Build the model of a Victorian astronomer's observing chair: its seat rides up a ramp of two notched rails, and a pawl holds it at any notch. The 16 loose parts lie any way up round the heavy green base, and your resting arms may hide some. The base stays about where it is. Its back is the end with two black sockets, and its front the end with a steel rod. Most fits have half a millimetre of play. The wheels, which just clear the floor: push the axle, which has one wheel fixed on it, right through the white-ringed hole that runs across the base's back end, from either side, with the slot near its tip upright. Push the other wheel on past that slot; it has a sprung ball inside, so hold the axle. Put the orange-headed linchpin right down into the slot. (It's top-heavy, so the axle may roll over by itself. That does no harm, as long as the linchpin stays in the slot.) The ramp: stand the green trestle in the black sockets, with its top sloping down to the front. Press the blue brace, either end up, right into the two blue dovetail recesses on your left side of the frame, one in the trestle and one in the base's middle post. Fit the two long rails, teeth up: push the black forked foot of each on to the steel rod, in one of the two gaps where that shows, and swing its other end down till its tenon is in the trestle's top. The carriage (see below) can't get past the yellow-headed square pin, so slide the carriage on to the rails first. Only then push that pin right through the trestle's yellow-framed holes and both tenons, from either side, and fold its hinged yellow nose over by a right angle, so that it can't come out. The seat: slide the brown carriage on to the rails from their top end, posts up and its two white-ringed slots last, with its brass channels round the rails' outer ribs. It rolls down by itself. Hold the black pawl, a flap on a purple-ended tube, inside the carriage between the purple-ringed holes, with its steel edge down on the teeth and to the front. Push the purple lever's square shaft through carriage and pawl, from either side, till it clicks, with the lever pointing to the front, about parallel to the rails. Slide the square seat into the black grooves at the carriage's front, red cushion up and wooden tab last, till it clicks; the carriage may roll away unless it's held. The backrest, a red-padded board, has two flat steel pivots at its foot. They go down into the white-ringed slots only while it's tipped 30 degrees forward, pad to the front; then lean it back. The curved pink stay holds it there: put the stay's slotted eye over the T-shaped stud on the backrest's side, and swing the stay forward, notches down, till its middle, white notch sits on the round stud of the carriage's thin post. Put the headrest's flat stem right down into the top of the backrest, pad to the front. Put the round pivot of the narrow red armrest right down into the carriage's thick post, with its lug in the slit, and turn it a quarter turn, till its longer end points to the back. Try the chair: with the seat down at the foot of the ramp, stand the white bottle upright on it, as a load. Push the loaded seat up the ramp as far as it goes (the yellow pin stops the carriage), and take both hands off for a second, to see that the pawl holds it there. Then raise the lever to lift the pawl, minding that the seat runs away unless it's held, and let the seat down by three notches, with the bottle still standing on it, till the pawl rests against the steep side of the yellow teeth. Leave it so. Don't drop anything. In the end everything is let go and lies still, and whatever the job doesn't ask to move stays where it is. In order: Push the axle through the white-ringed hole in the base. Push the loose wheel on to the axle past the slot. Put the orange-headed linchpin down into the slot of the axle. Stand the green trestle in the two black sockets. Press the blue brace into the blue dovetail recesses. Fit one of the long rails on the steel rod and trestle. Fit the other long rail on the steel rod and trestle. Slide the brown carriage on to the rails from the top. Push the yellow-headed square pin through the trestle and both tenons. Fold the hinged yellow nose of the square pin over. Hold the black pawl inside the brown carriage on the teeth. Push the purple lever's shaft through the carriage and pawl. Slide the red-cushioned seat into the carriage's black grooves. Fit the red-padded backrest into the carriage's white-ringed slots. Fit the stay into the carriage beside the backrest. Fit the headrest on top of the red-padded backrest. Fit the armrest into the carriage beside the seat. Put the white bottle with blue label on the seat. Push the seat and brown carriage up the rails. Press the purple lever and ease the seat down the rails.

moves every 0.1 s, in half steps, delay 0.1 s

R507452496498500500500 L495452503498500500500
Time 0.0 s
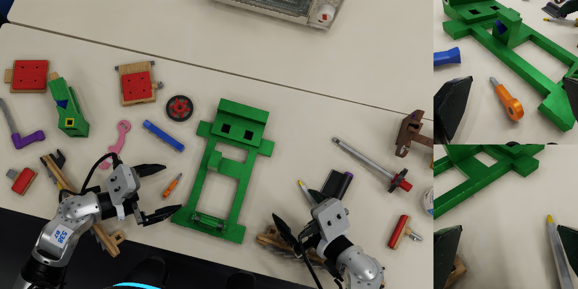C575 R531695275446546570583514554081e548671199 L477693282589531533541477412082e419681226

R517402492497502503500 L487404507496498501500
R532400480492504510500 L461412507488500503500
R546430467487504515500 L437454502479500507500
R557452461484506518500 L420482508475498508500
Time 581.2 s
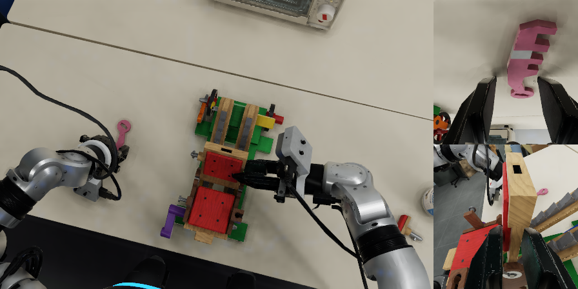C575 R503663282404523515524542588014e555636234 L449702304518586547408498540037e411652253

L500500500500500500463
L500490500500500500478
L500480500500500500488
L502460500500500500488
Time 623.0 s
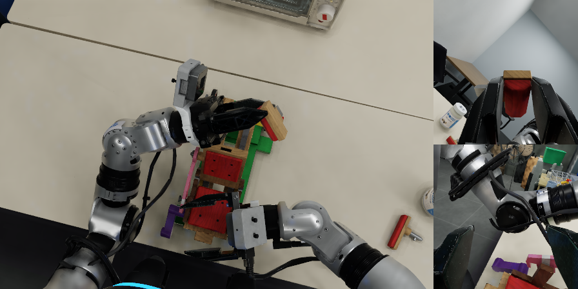C575 R482653257401508490488481597061e556631232 L515629297591458506471429436024e455669264

R476462477519492520500
R483464479519494520500
R483466481517494519500
R486470483514494517500
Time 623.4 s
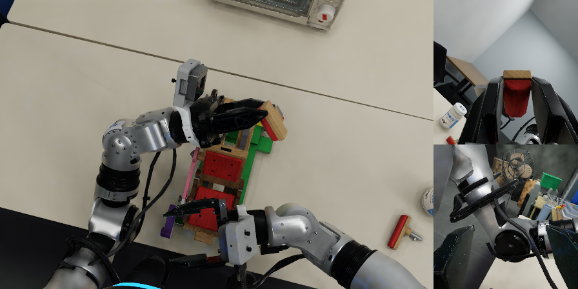C575 R479647254401498487488470595061e555633234 L515629297591458506471429436024e455669264

R491480488510496510500
R496482491510498510500
R497480497512502510500
R497478497513502511500
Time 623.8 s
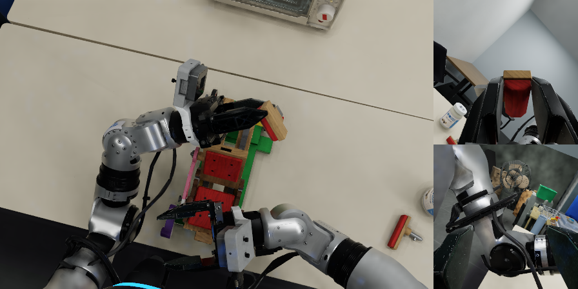C575 R477645254401492486490464593061e554634235 L515629297591458506471429436024e455669264

R498478498515504511500
R498478498515504513500
R500484498512502508500
R499490496507500505500
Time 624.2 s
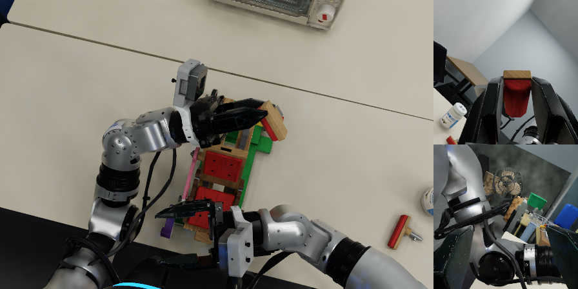C575 R477642254401487488495457590061e554634235 L515629297591458506471429436024e455669264

R501494496
R501494496
R501496496
R501496496
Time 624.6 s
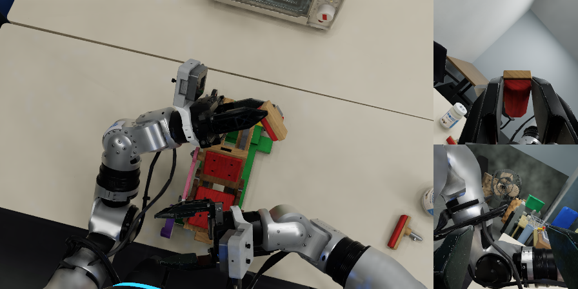C575 R477642254402487488495456590061e554634235 L515629297591458506471429436024e455669264

R502496498
R500496498
R500496498
R501496496
R501496496
R501496496
R501496496
R501496496
R501496496
R499496496
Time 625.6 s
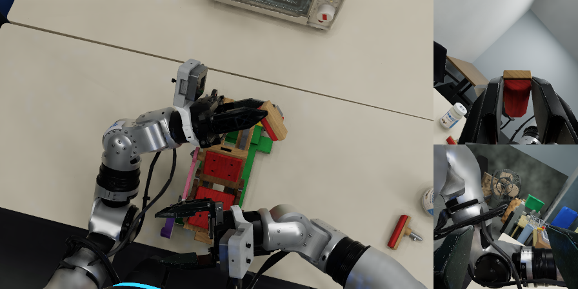C575 R477641254402487489496455589061e554634235 L515629297591458506471429436024e455669264

R499496496
hold
R505486511510508508500
R510476526520520514500
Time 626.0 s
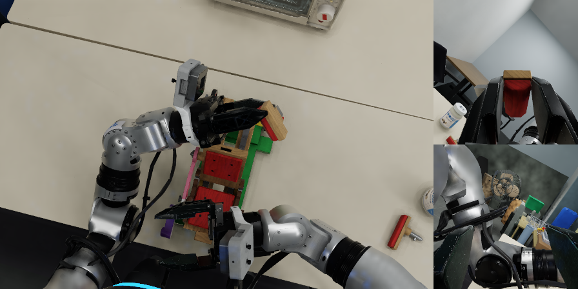C575 R477641254402486489497454589061e555635234 L515629297591458506471429436024e455669264

R521472538527528519500
R528472543527532519500
R535474545522536518500
R539474547520538516500
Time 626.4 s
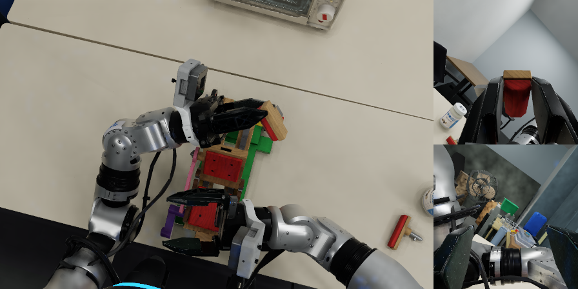C575 R481636262403475506519443580061e556636232 L515629297591458506471429436024e455669264

R547478547518540514500
R552480548515540513500
R557486545513540511500
R561488544511542512500
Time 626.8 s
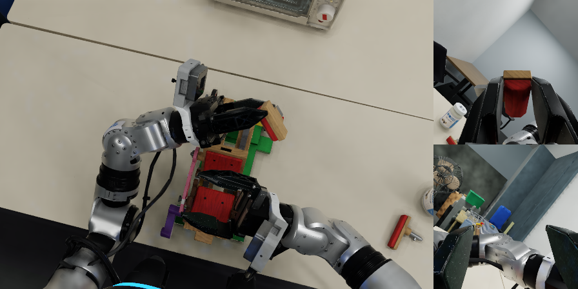C575 R490633270410466527543440567061e558637228 L515629297591458506471429436024e455669264

R567494540508542510500
R570498539507542511500
R576502536506544509500
R577504532504544507500
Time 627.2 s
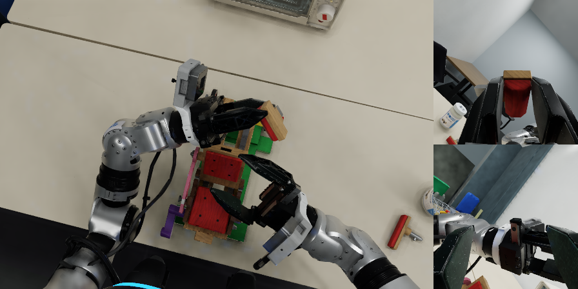C575 R503634277423459548563442551061e559638224 L515629297591458506471429436024e455669264

R551502519503528503500
R544504515501524504500
R544508513501524504500
R548510512498524502500
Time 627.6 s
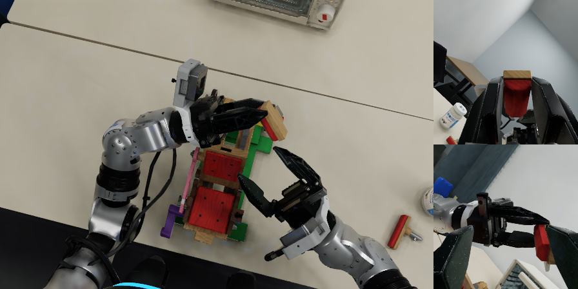C575 R512635281434457561573444539061e560638220 L515629297591458506471429436024e455669264

R539506510500520502500
R532504507500516502500
R526506504500514500500
R524504505500512500500
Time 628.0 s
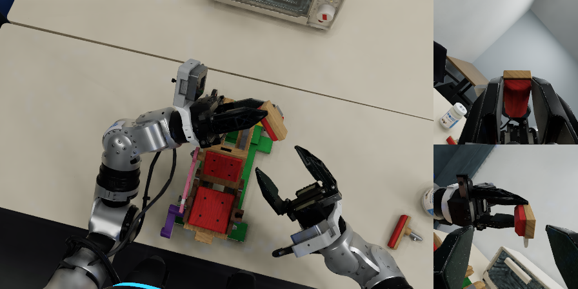C575 R518636282441456568577445532061e560637218 L515629297591458506471429436024e455669264

R522506505498510500500
R522506505498510500500
R521506503498510500500
R521504503498510500500
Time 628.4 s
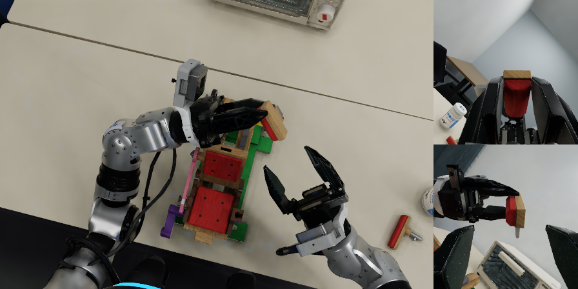C575 R521637282445456571579446528061e560637217 L515629297591458506471429436024e455669264

R515504501500508498500
R509502502e502506489
R504502501
R503496503
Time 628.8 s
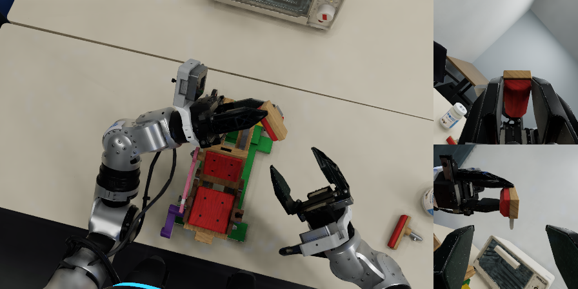C575 R523639283447458574580446526061e560638216 L515629297591458506471429436024e455669264

R500492502
hold
hold
hold
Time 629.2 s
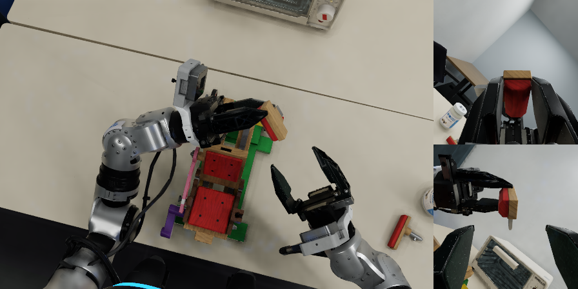C575 R522638283447457573580445526061e560638216 L515629297591458506471429436024e455669264

R491490514500500500477
R481484527502500502477
R476482530502500502488
R486492520
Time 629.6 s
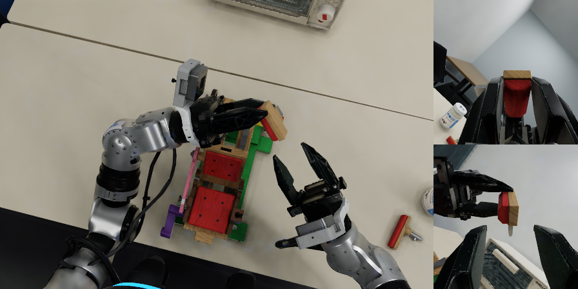C575 R520636286447456572580445525039e560639218 L515629297591458506471429436024e455669264

R491492516
R489490517
R489488517
R491490514
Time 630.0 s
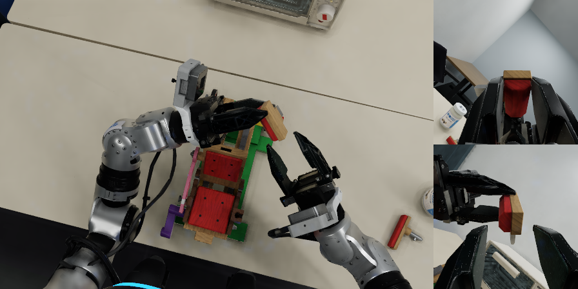C575 R518635289447456573580445525039e560639220 L515629297591458506471429436024e455669264

R490490512
R490488512
R490488510
R492490510
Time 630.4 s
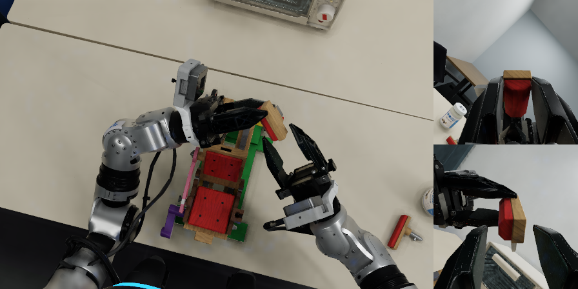C575 R517633291447456573580445525039e559640222 L515629297591458506471429436024e455669264

R495494505
R498494502
R500496500
R500494500
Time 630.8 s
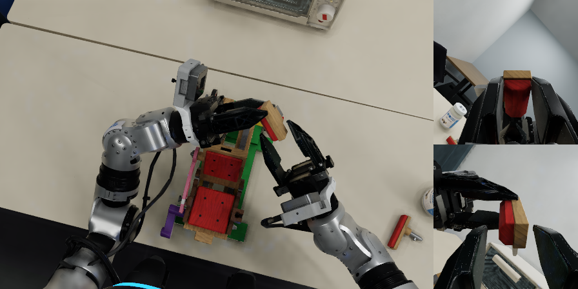C575 R516633292447456573580445525039e559640223 L515629297591458506471429436024e455669264

R500494500
R500494500
R500496500
R498496500
R498496500
R500496500
R500496500
R498496500
R498496500
R500496500
R500496500
hold
R500496500
R500496500
hold
hold
hold
R498498500
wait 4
R500500500500500500461
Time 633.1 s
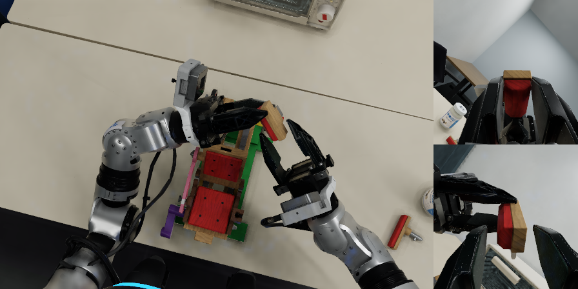C575 R516632292447456572580445525039e559640223 L515629297591458506471429436024e455669264

R500500500500500500461
R500500500500500500477
R502500500500500500481
R502500500500500500481
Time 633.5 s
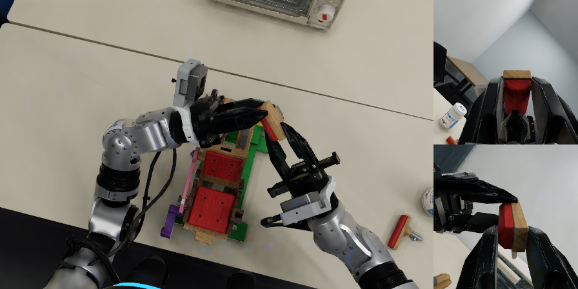C575 R516633292447456572580445525020e559640223 L515629297591458506471429436024e455669264

R502500500500500500481
L500500500500500500514
L500500500500500500514
L489504498500500500511
L477510499
L469514497
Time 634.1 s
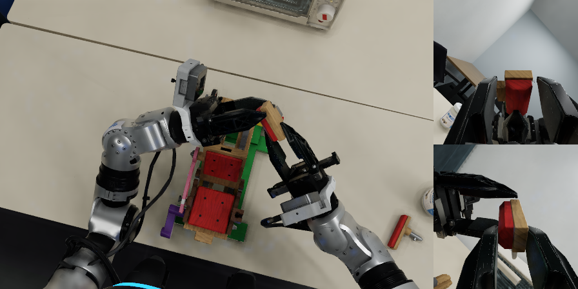C575 R516632292446456572580445526020e559640223 L514630297591458506472429436036e454670263

L469514497
L474510496
L477508497
L479508499
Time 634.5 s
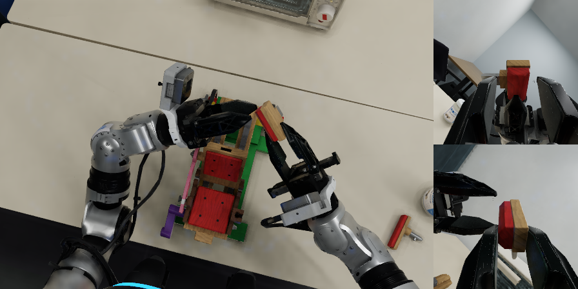C575 R516632292446456572580445525020e559639223 L510632297591458506471429436036e451671263

L481508498
L481508498
L481508498
L485506499
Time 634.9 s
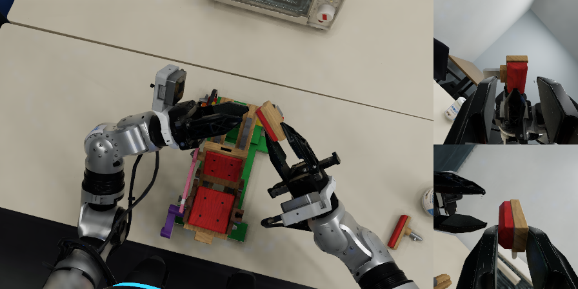C575 R516632292446456572580445525020e559639223 L507633297591458506471429436036e450672262

L491504498
L494502499
L496502499
L496502501
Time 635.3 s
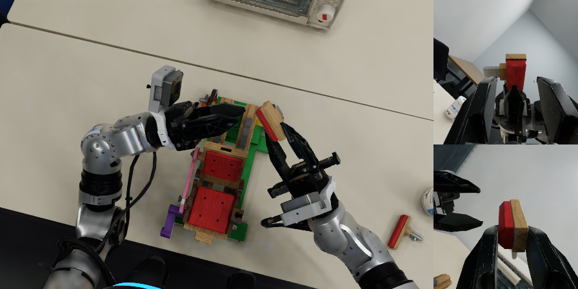C575 R516632292447456572580445525020e559639223 L506633296591458505471429436036e449672262

L496502501
L496504501
L496502501
L496502501
L496504501
L496504501
L496502501
L496504501
L496504501
L496502501
L496504501
L496504501
L496502501
L496504501
L496504501
L496504501
L496504501
L496504501
L496504501
L496504501
L496504501
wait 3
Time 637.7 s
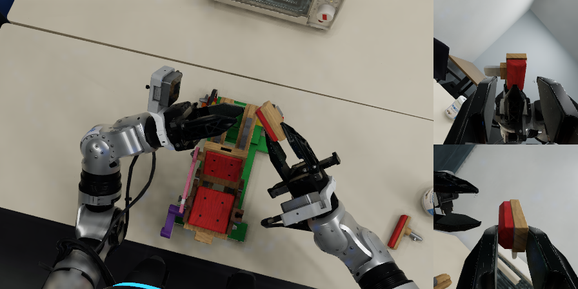C575 R516632292447456572580445525020e559639223 L506633296591458506471429436036e448673261

hold
R490498521499502488490 L474510510500494502500
R483498543496504474490 L447520520502488502500
R484498547496504474490 L447518520502488502500
R495508550491506477490 L447520518505486503500
R500512555485508479490 L441528519504484507500
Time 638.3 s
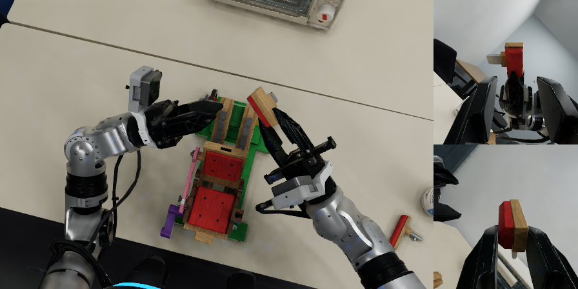C575 R513633298442466574571435526020e558638226 L497637299590459511476429434036e442674260

R502510555485510479490 L439532520504484507500
R508514554480510482490 L436528516506484509540
R512516555474510485490 L432528515507482511540
R515512550475510489490 L433526513507482511530
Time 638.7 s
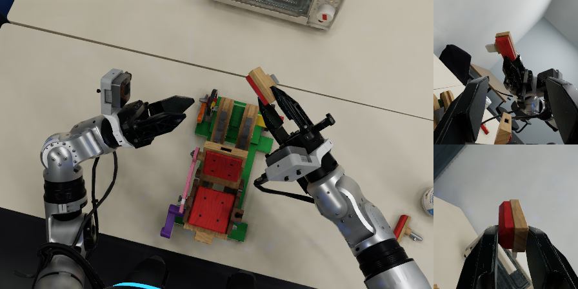C575 R514635308442482580564430531020e557636230 L485642302591463519487430430070e434675257

R516514542472508494490 L432524507507484513511
R514514536471506498490 L427524504507484515500
R513510530471504500490 L431520503507484515500
R510510524472502504490 L430518497508484517500
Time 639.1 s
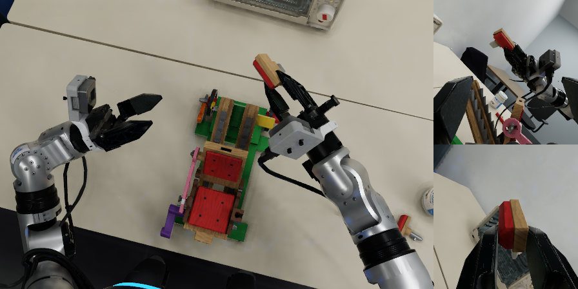C575 R516639314445499584563434541020e556635233 L472647303592470526498432427081e425674252

R508510519471500507490 L424518492509486521500
R505508515473500508490 L428516492509486521500
R502508510472498511490 L429510485510488524500
R499508504470494513490 L425508478509488529500
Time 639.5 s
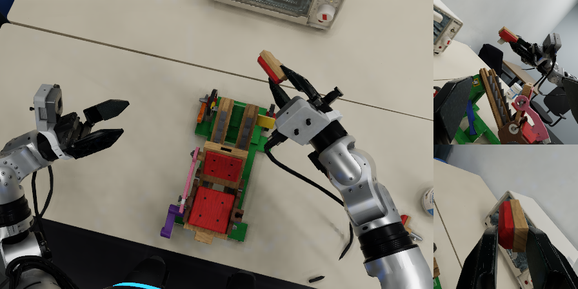C575 R518642316445512583566445552020e555633234 L460650300593480531511436424081e417671247

R498504502476494512490 L438504481508490525500
R493502497475492516490 L443500476508494525500
R488500492472490521490 L440498470509496531500
R483498487468486524490 L439496465507498539500
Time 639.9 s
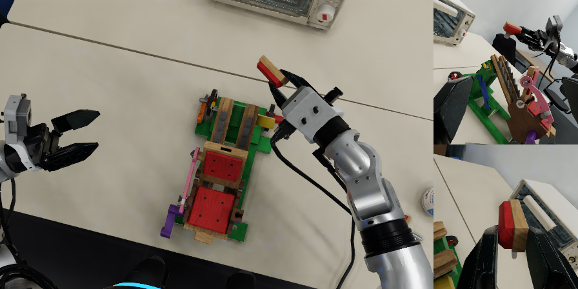C575 R518646315440522577568462563020e554633235 L450651295595495532523442422081e409665241

R480496484469484525490 L447490463507500539500
R477492481471482527490e496506509 L456486461506504538500
R474488477472480529490e495508507 L463486461504506538500
R473484473474480530490 L473486473505504530500
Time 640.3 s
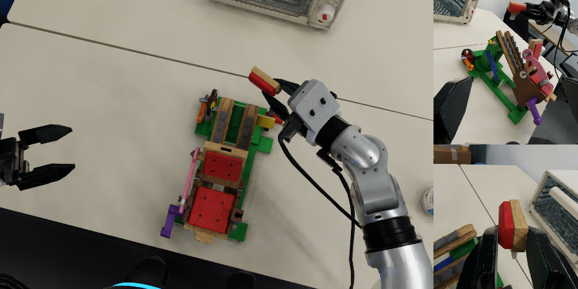C575 R515647312429527566565487575020e553633236 L443650287595516527532450420081e404656236

R473482471474480530490 L482488484503502522500
R472482467474478530490 L487492495502498510500
R472480467476476532490 L488496501501496506500
R472474465478474532490 L489498505503494503500
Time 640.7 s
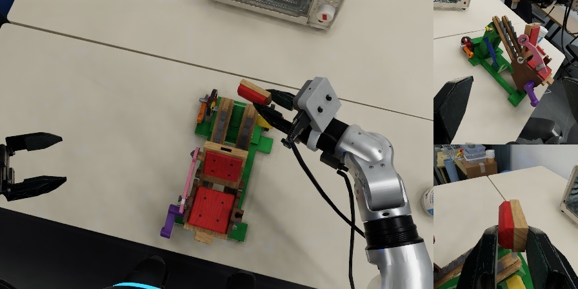C575 R511646306418523552556511582020e553634237 L442648284594524525533453418081e402652235

R473470463479474533490 L489500507501494504500
R475472461479474533490 L489500507500494502500
R475472461483476533490 L489500507500494502500
R481480471489482523490 L489500507500494502500
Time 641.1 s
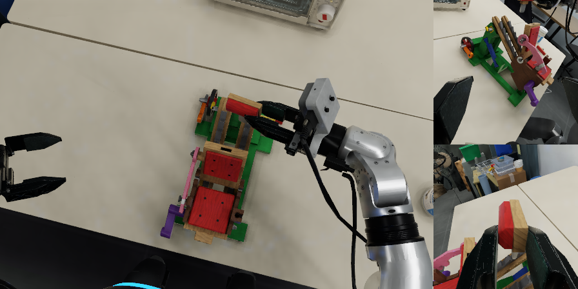C575 R507642300408512538539532586020e553635237 L442648284594524525533454418081e402652234

R486486474491486516490 L489500507500494502500
R486490476495488513490e502522498 L489500507500494502500
R489494478495488513490e503526497 L489500507500494502500
R489490480498490511490 L491498506
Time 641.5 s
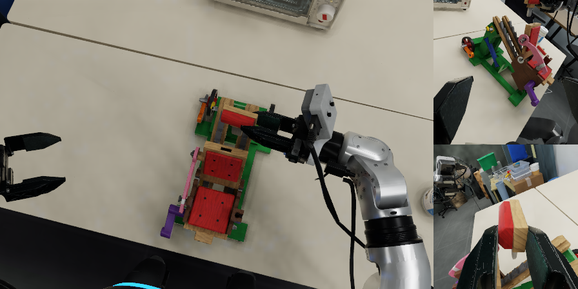C575 R506643296405506532531541586020e553637237 L441648284594524526534454418081e402651234

R487486480500490510490 L495498505e497488495
R487492480498490511490 L498500502e496490493
R491490486500492508490 L500496500
R493492489501494506490 L502494500
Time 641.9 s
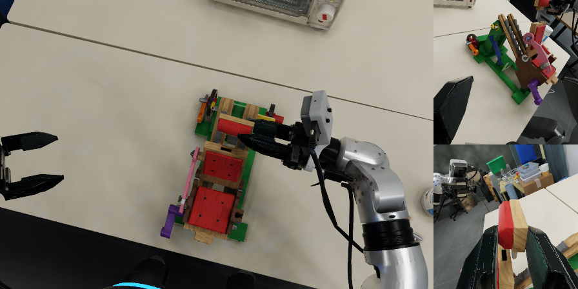C575 R505643293404502528526544586020e554639236 L440649285593526527536454419081e402650233

R493494489501496504490 L500496500
R496492493 L502496500
R495488495e498512500
R496490499e498512502
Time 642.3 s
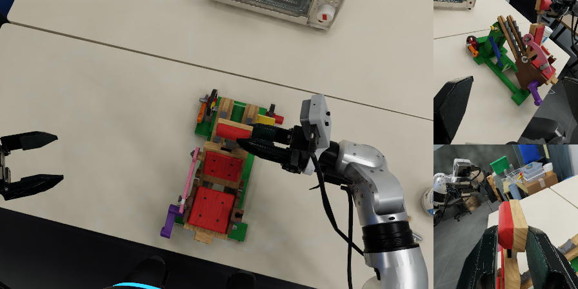C575 R504643292404500527524545586020e554640236 L440649285593525527537454419081e402650233

R496490499
R496490499
R496492499
R496492499
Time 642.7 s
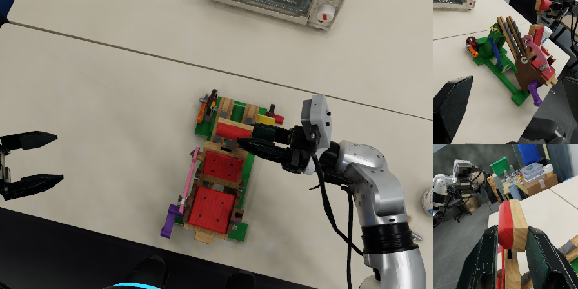C575 R504643292404500527524545586020e554641236 L440648285593525527536454419081e402650233

R496492499
R496492499
R496492499
R496492499
R498494498
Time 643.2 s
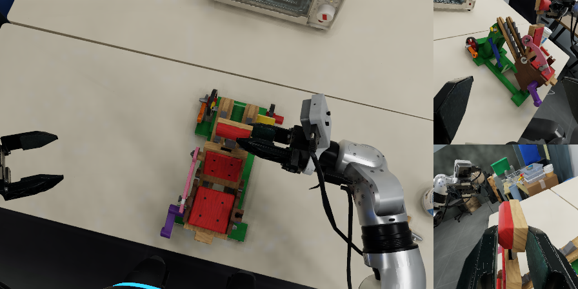C575 R504643292404500526524545586020e554641236 L440648285593525527536454419081e402650233

hold
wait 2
R495502497
R491504496500500502490
R493504497
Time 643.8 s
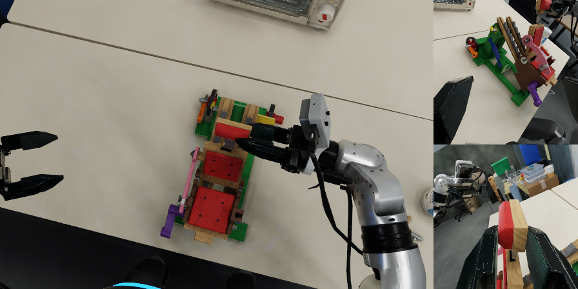C575 R503643292403500526523544587020e554641236 L440648285593525527536454419081e402650233

hold
hold
hold
hold
hold
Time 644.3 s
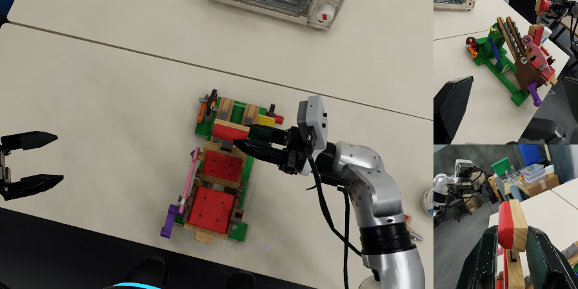C575 R503643292404500526523544586020e554642235 L440648285593525527536454419081e402650233

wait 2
R500502500
R500504498
R500508498
R499508496
